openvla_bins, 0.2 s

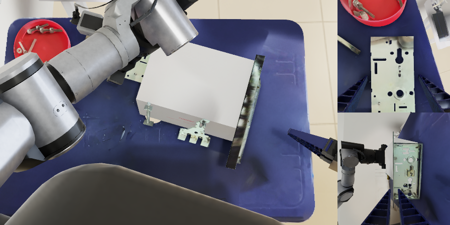R 239 39 805, -80 -47 37, 26 28 93, 17. L -118 -132 946, -42 9 90, 28 -94 22, 103. Camera 906, 0 -23 -97

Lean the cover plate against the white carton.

128 128 128 128 128 128 43 128 129 129 128 128 128 255
